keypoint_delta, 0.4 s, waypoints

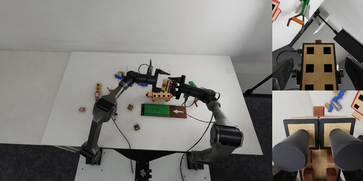R 191 759 462, -81 27 52, -17 73 -66, 63. L 181 778 488, 98 17 -4, 16 -73 66, 91. Camera 996, -1 88 48, 100 1 0

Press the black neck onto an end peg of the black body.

R500500500493530473507470527 L534506500502498501498505496
